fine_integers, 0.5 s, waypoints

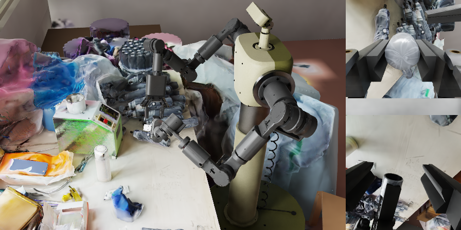R 465 -80 222, 12 42 -90, -96 -19 -22, 60. L 469 -24 207, 6 -86 -50, -20 -50 84, 32. Camera 533 1500 1315, -8 -82 -56, -99 10 0
46486,-8035,22239,-21377,16694,2372,6007,46886,-2402,20701,20942,-1741,1779,3152

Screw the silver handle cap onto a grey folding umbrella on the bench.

47915,-15667,18484,-28589,10618,492,7760,47162,3595,26309,20880,1889,-253,0
